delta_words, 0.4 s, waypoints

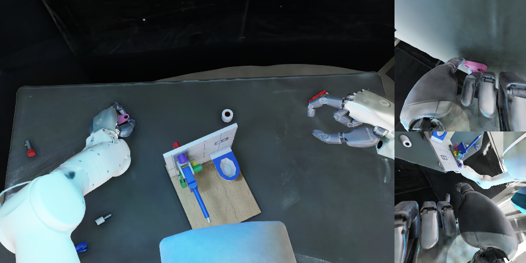R 248 696 265, -78 63 -1, 19 21 -96, 29, tips -43 -77 198, -39 -112 197, -20 -77 98, -1 -80 91, 17 -86 81. L -221 1029 413, 34 86 39, -78 3 63, 15, tips -42 86 192, -43 111 194, -20 75 101, 1 78 94, 18 84 83. Camera 1037, 0 94 33, 100 0 0

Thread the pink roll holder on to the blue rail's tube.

R up 1 tipaway 0 open 2t500500500i500501500m500500500r500500500 L right 1 up 3 tipnear 1 ccw 1 close 15r500500500
